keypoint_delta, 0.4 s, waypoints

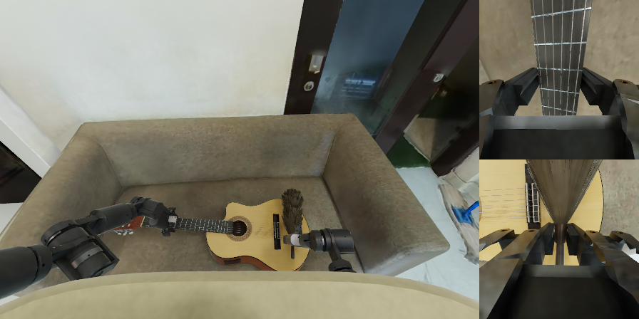R 231 904 361, 4 93 37, 99 1 -13, 16. L -327 971 473, 11 96 25, -6 26 -96, 57. Base. Camera 1061, 0 73 68, 100 0 0

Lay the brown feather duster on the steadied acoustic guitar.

R500512498514500497485500501 L500500500500498509499502491 B500500500
